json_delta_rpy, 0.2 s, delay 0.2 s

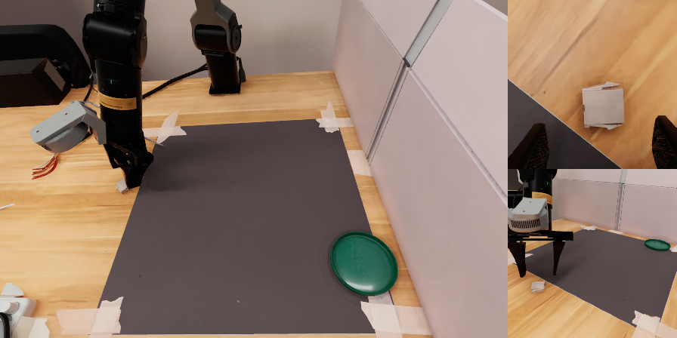R 308 -149 36, 28 -31 -91, -71 -70 2, 59. Camera 580 120 370, -62 -8 -78, -3 100 -8

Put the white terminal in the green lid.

{"arm": {"position": {"x": 0.7, "y": -2.7, "z": -2.4}, "grip": 0.58}}
